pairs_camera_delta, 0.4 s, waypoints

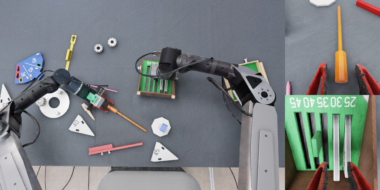R 83 -70 912, 0 14 99, 99 11 -2, 23. L -152 48 965, 72 52 46, -54 83 -8, 36. Camera 995, -1 -11 -99

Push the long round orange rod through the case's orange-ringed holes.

R: position x=+0 y=+0 z=+0 grip=+1 | L: position x=+20 y=+16 z=+14 rotation rx=-0.2 ry=+0.0 rz=+0.3 grip=-1
